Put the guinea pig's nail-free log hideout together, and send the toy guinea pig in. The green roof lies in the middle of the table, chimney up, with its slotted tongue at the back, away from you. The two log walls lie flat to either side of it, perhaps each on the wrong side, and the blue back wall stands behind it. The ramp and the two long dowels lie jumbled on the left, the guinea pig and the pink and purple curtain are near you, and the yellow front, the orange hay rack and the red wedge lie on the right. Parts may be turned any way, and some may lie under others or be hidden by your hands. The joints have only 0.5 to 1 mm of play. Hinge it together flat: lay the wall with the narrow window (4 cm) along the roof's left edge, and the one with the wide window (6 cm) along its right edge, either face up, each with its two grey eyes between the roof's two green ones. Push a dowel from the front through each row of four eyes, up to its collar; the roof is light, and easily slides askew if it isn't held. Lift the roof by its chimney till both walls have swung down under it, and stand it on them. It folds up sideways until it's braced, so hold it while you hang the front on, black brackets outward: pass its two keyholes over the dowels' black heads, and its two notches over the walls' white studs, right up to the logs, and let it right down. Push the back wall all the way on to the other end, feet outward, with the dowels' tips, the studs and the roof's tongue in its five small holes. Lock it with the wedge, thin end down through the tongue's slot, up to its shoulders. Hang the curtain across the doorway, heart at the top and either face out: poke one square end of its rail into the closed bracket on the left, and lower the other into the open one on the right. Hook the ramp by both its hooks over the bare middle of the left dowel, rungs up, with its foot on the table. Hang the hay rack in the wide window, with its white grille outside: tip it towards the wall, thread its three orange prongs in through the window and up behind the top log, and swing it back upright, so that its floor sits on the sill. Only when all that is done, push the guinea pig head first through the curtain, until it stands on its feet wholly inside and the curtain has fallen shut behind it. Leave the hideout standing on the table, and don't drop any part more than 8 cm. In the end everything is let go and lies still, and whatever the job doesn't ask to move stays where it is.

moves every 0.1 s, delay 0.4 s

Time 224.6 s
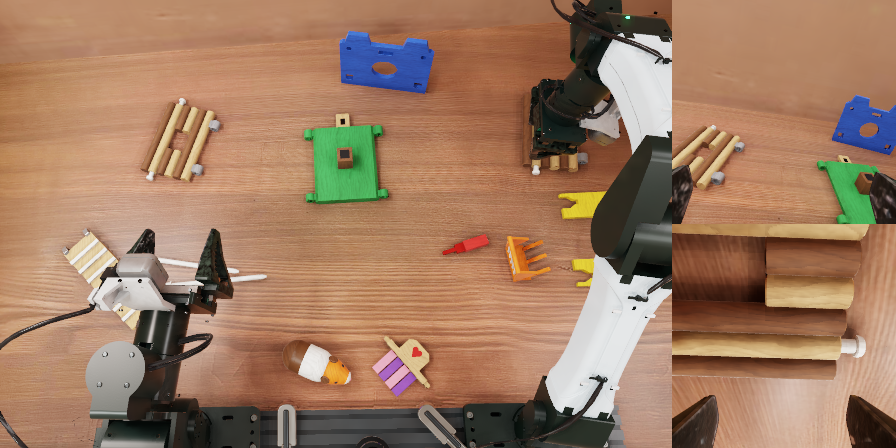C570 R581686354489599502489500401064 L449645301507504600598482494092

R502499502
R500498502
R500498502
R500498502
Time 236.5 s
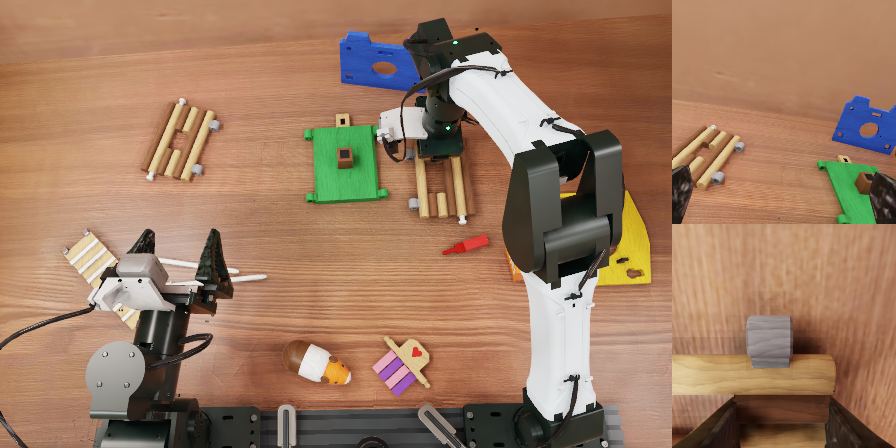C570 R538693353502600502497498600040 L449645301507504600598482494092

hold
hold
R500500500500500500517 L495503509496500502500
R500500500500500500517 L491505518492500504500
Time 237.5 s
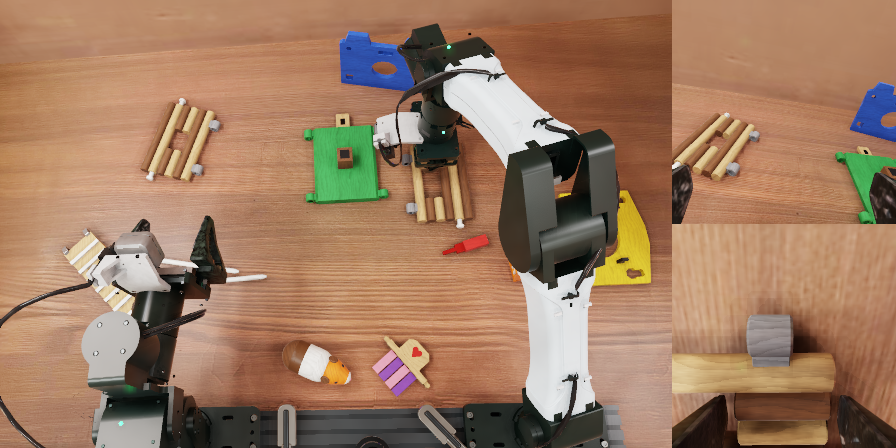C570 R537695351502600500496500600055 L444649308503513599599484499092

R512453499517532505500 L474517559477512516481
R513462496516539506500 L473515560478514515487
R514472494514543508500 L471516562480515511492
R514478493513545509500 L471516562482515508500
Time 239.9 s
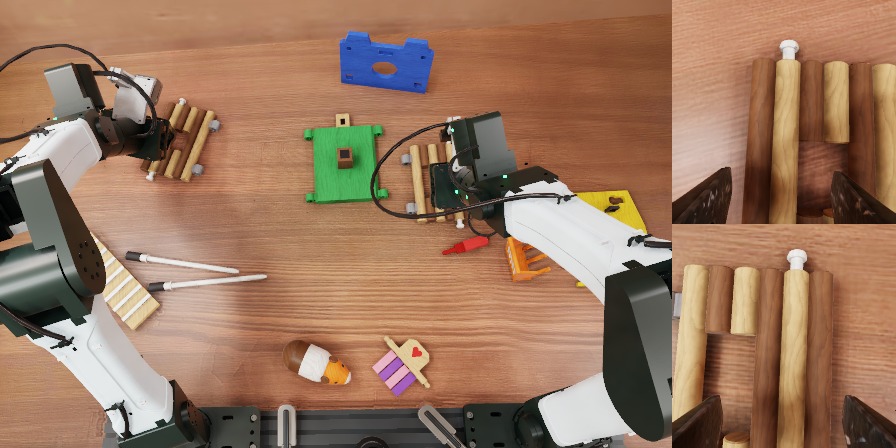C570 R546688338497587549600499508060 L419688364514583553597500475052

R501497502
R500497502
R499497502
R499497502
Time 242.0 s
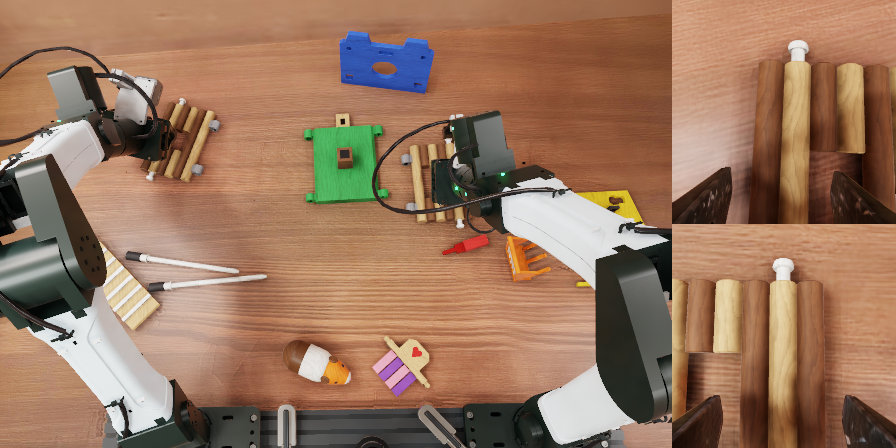C570 R547690341499586550600499505060 L418691365514583554597500475052

R500509496 L502501502
R500507496 L502499502
R500507496 L503499501
R501507496 L503500501
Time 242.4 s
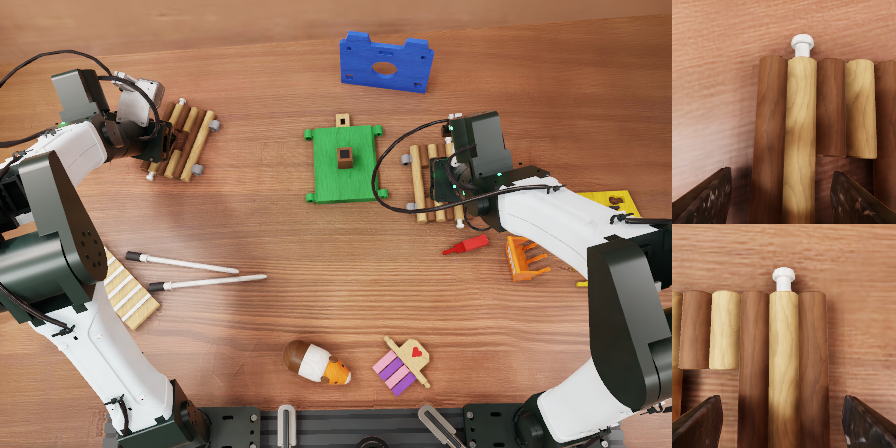C570 R547692343499586552600499504060 L418693366514583554597500475052

R500507496 L503500501
R500506496 L503500500
R500505496 L502500500
R500504496 L502500501
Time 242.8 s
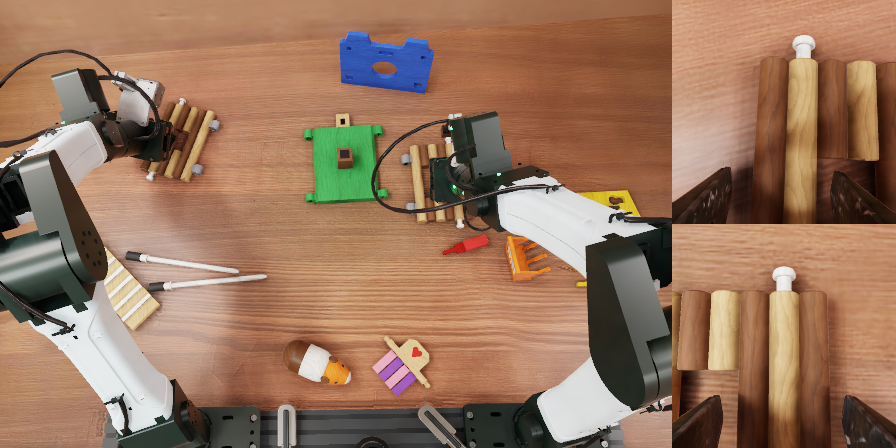C570 R547692343499586552600499504060 L418693366514583554597500475052

R501503496 L502500500
R501503497 L502500500
R501502498
hold
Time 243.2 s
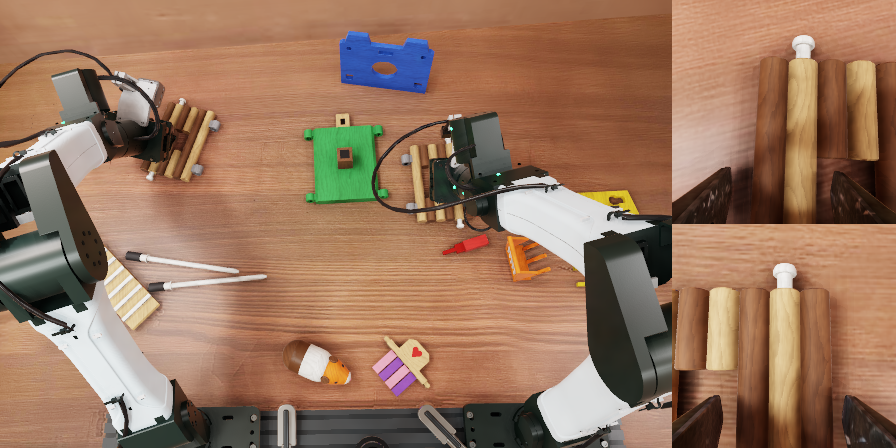C570 R547693343498586551600500504060 L418693366514583554597500474052

hold
R500500500500500500460 L500500500501500500460
R500499500500500500460 L500500500501500500460
R500499500500500500460 L501501499500500500470
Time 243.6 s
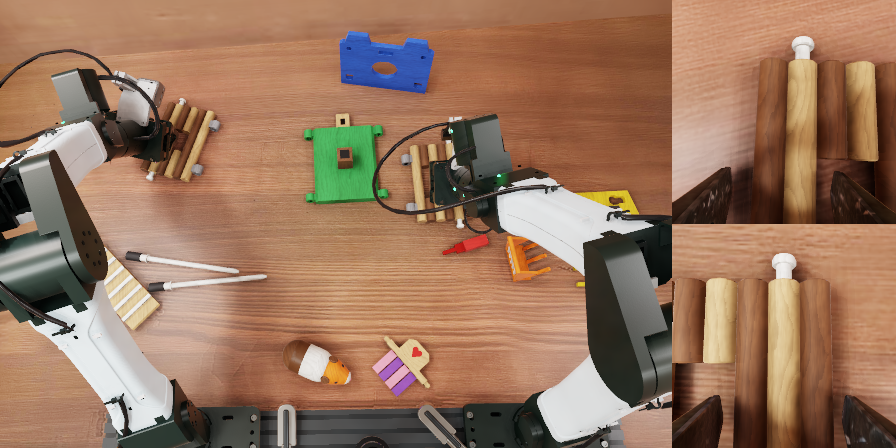C570 R547694342498586550600500504060 L418693366514583554597500474052

R500499500500500500460 L501502498499500500470
R500499500500500500460 L500502498499499500470
L500502498
L500502498
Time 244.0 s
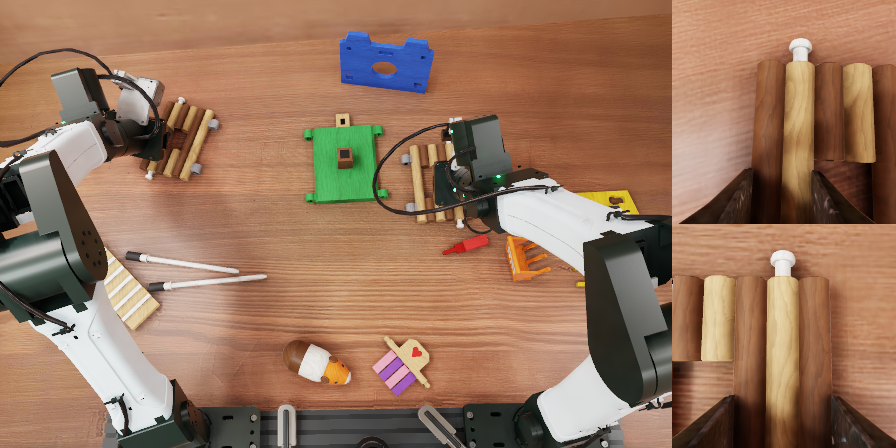C570 R547694342498586550600500504046 L418693367514582555597501474031

L500502498
L500502498
L500502498
L500502498
L500501498
L500501498
L500501498
L500501498
L500501498
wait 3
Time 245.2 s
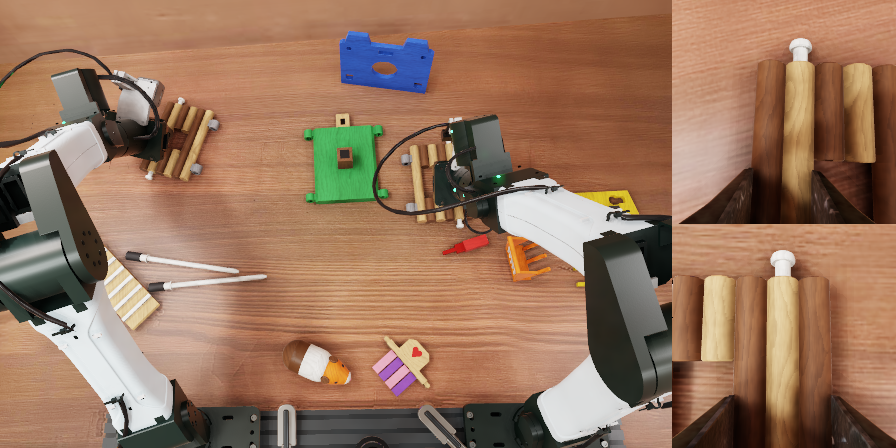C570 R547694342498586550600500504046 L418693366514582555597501475031

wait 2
R498487505502500500490 L498488503502500501490
R496475510505500501490 L496474507504500502490
R496476508504500501490 L496476504503500501490
R496479507504500501490 L497478503502500501490
R495480507504499500490 L498480503502501500490
R495481508504499500490 L498481504
R496482510505500501490 L498481506504501501490
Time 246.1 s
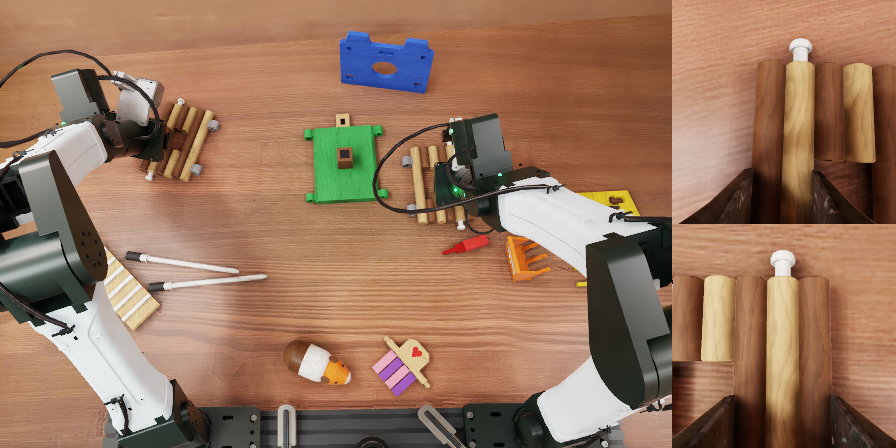C570 R548694340499588548600499504046 L418693366514583554597500475031

R496482511506500501490 L498481507504501501490
R496482511506500501490 L498481507504501501490
R496482511506500501490 L498481507504501501490
R496482511506500501490 L498481508504501501490
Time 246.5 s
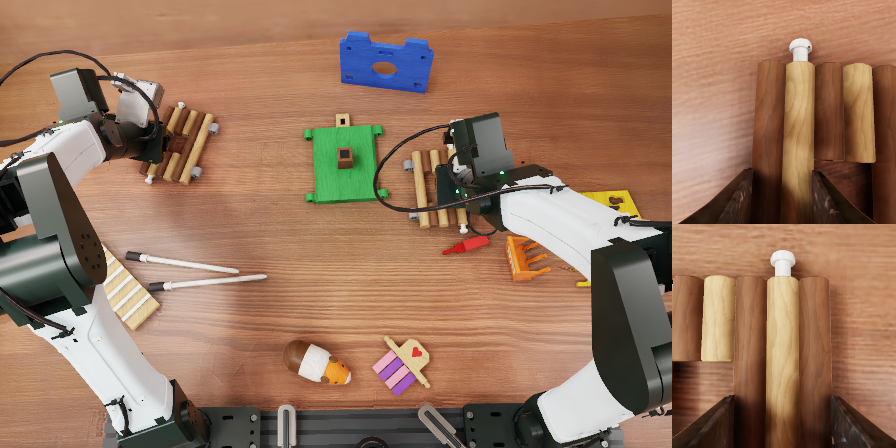C570 R548693339499589546600499504046 L418693364514584552597499476031

R496482512506500501490 L498482509505501501490
R496484511505500501490 L497482510505501501490
R497489508504500500490 L498484510505501501490
R498495503 L498486509504501501490
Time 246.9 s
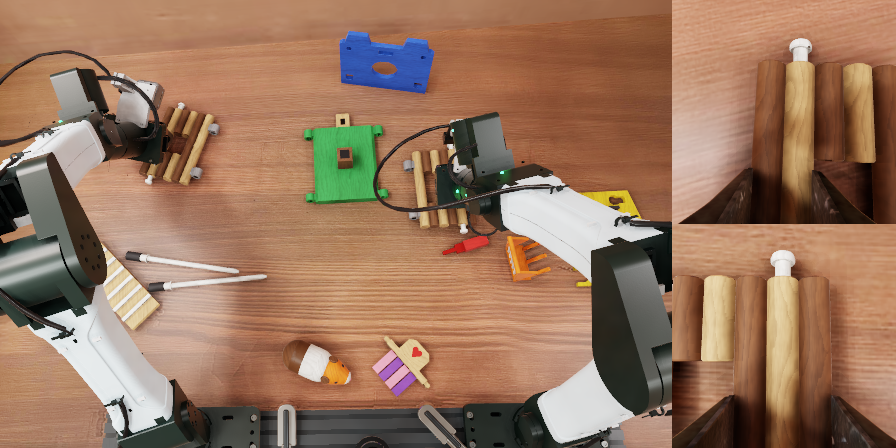C570 R548693339499589546600499504046 L418693364514585551597499476031

L499491506
L500497503
hold
hold
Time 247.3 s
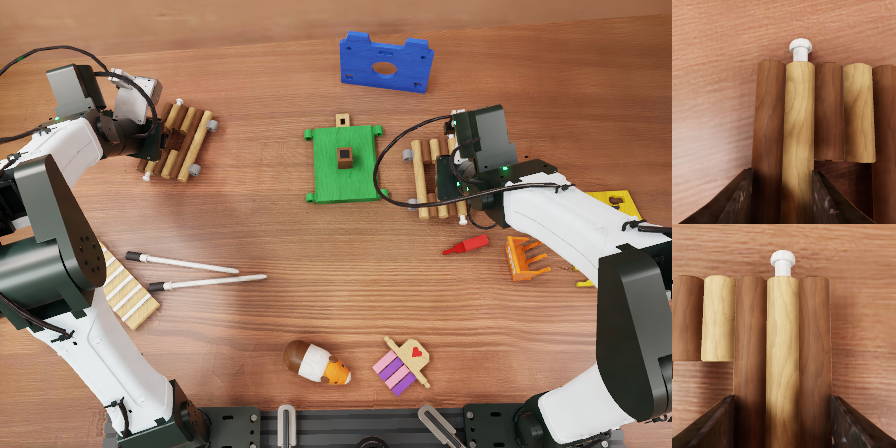C570 R547689341498587549600499504046 L418690365514584553597500475031

hold
R502503504499498500490 L514500492499498499490
R504507507499496500490 L526500485498497499490
R506510510498494500490 L535501477496495499490
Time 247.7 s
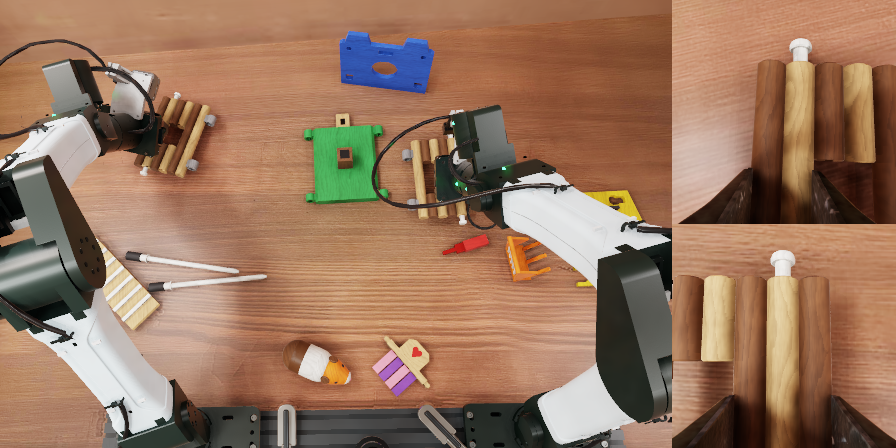C570 R547689341499587550600499504046 L418688366513583554597501475031

R505513507497494500490 L532506479495495499490
R499518508496492500490 L529510475495493499490
R491520510496490500490 L527513469495491499490
R486520513497489500490 L529513463494490499490
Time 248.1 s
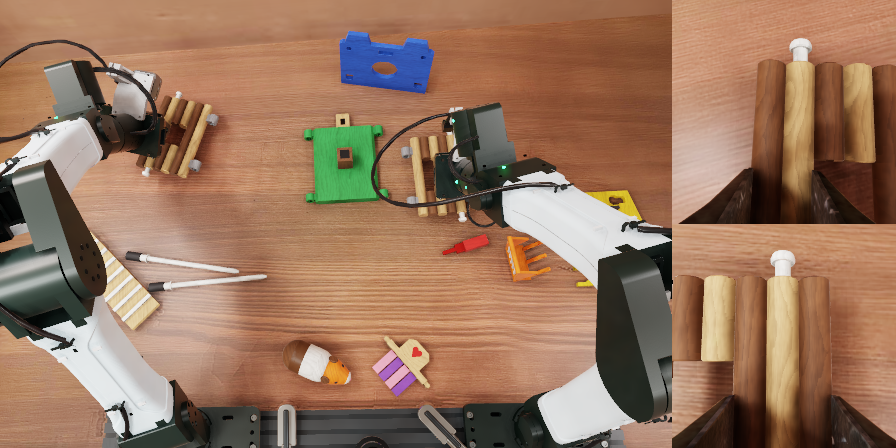C570 R547687343498586551600499506046 L421686364513582556597502475031

R488518509497491500490 L522511471495491500490
R492517505496494500490 L524512472496491500490
R493516503496496500490 L525515471497491500490
R493517503496497500490 L529519465496490500490
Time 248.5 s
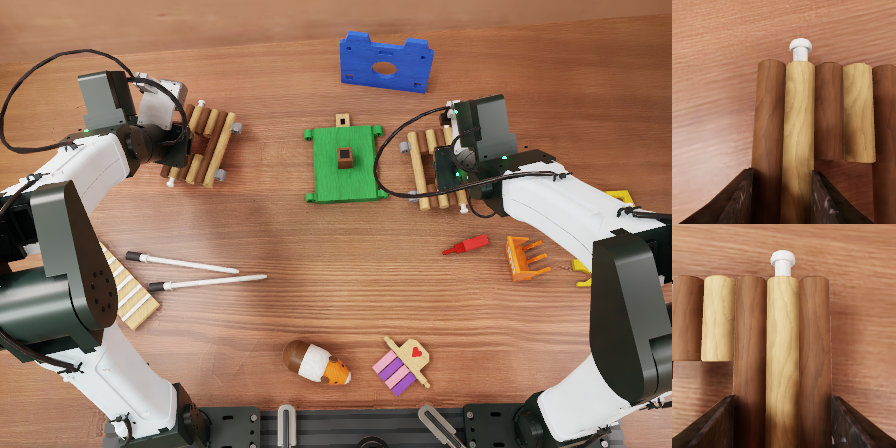C570 R547689346496586551599498511046 L431685359513582555597501476031

R493517501496497500490 L522517471496491500490
R493517501496497500490 L523521480496491500490
R492517502496497500490 L524524489497491500490
R492517502496497500490 L523527490496490500490
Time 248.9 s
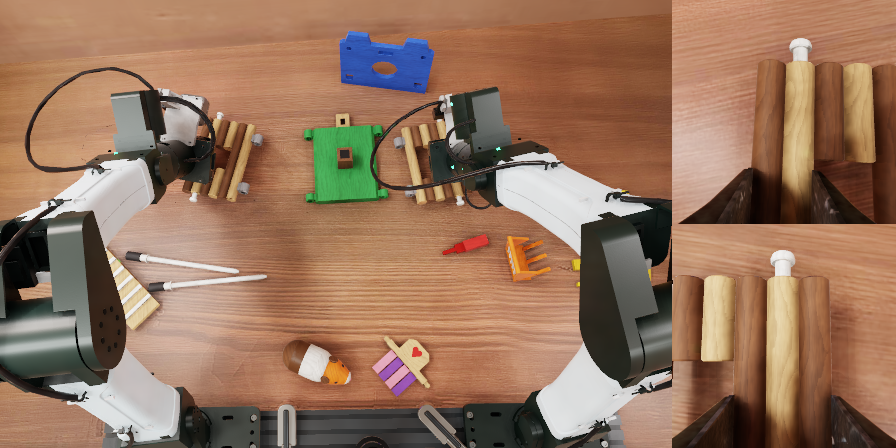C570 R545690350494585552599498515046 L442685351511582556598501480031

R493516500496498501490 L515528487494491500490
R492511503497498501490 L505530489493492501490
R490507506499498501490 L500532491492493502490
R491507505 L498532491492494502490
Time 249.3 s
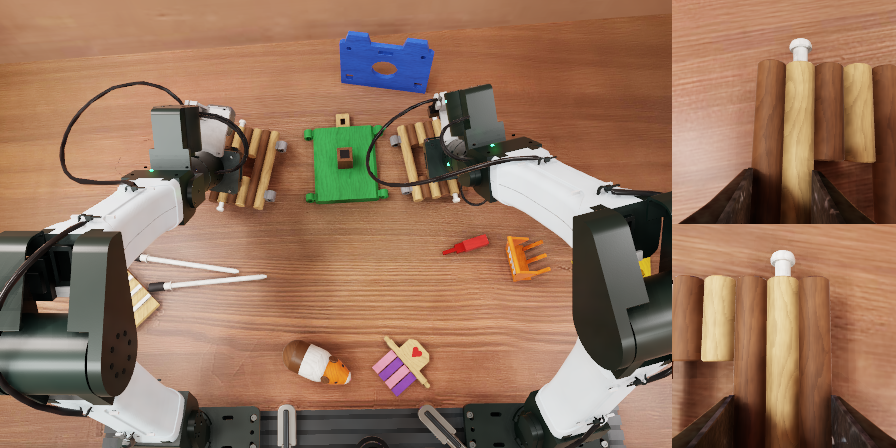C570 R543691352494586551599497516046 L452685349510580559599500483031

R494511500497499501490 L500529495493495502490
R498514498496499501490 L502525499494495502490
R499516497496499501490 L502521501495496502490
R498516497496499500490 L501516502497496502490
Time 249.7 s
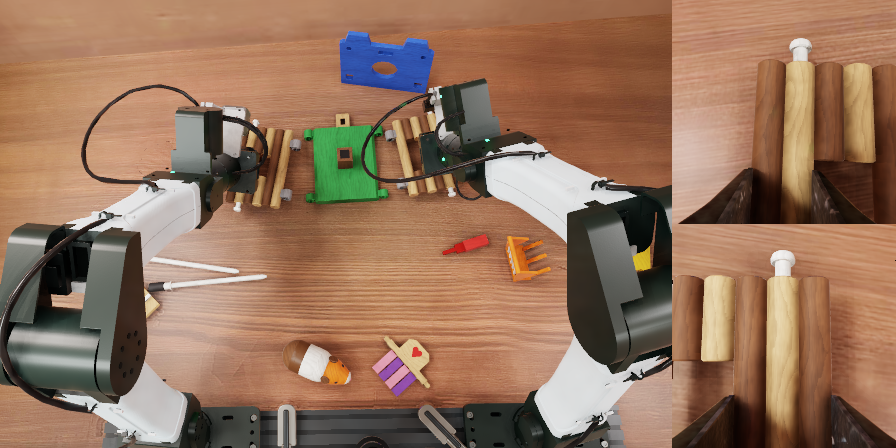C570 R541689354493584553598498517046 L457687349509581559599499486031

R499516497496499500490 L500513502498496502490
R499516497496499501490 L500512502498496502490
R499513497496499501490 L501511504498496502490
R499507498 L501511504498497501490
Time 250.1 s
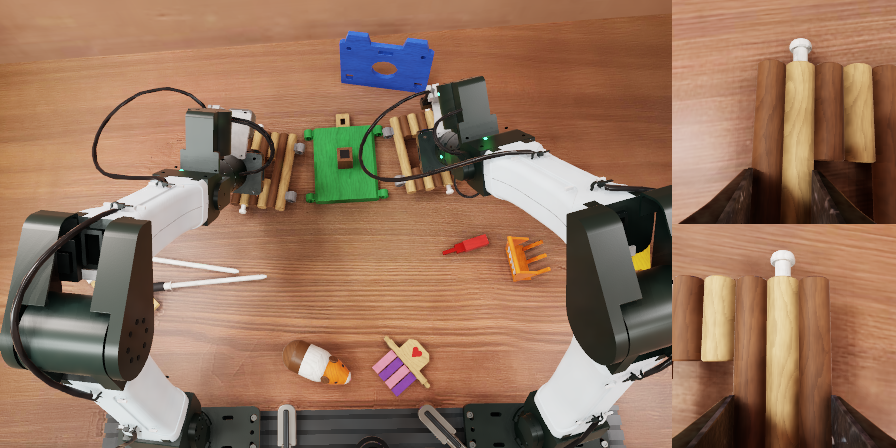C570 R540689355492584554598498518046 L458690349509582557599499487031

R500502500 L499514501497497502490
L498517498496497502490
L498518497496496502490
L498518497496497502490
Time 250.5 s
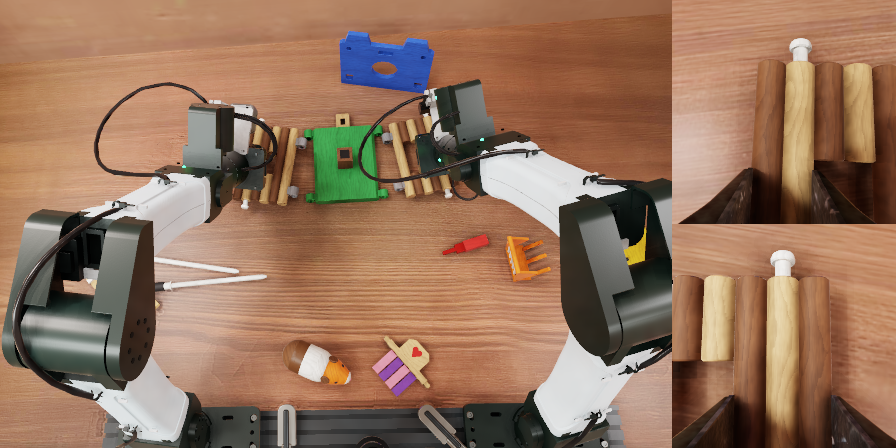C570 R540692354492586551598498518046 L459688351509581559599499487031

R501502499 L498518497496497502490
R501501499 L498518497496497502490
L498515497497497501490
L498508498
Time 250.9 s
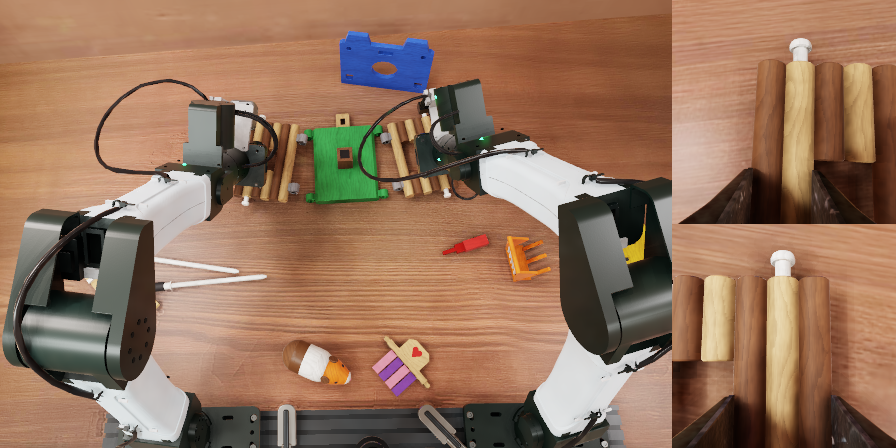C570 R540692354491586551598499519046 L459687352509580559599499487031

L498503499
L499502499
L500502498
L500502498
